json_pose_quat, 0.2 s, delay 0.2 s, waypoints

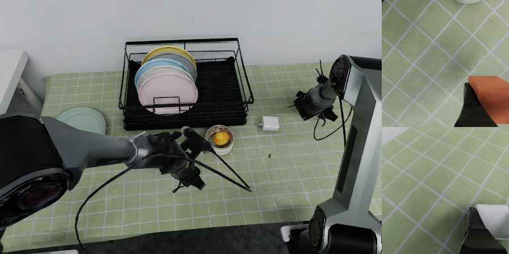R 433 -530 22, 45 -62 -64, -81 -58 0, 34. L 216 -45 59, 15 -19 -97, -76 -65 1, 31. Camera -30 -23 702, 52 -6 -85, -10 -99 1
{"right": {"position": [0.433, -0.530, 0.022], "rotation": [0.192, 0.806, -0.414, 0.377], "gripper": 0.034}, "left": {"position": [0.216, -0.045, 0.059], "rotation": [0.055, 0.903, -0.413, 0.106], "gripper": 0.031}}

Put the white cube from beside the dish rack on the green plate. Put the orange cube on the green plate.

{"right": {"rotation": [0.190, 0.806, -0.414, 0.377], "gripper": 0.000}, "left": {"position": [0.284, 0.062, 0.091], "rotation": [0.027, 0.951, -0.293, 0.095], "gripper": 0.000}}
